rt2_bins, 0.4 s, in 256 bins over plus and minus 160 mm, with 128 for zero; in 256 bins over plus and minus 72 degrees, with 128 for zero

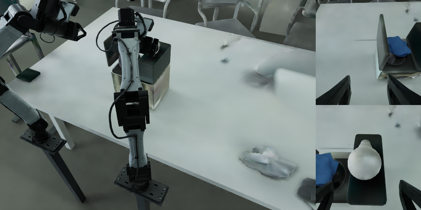R 408 -89 373, 79 1 -61, 2 -100 1, 88. L 310 170 424, 82 -1 -58, -2 -100 0, 49. Camera -319 -480 906, 61 29 -74, 42 -91 0

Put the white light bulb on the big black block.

0 77 97 153 129 126 128 24 128 128 128 128 128 128 126
